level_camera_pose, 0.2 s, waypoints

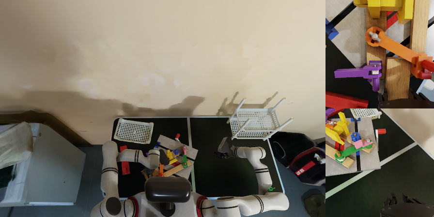R 355 1177 355, -32 90 30, 53 -9 84, 21. L -95 1220 212, -16 98 -8, 45 0 -89, 52. Camera 1329, 0 87 50, 100 0 0
R589794339468590530553491584021 L476805303484598492545500411052

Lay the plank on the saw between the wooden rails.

L477805304484598492545500411010
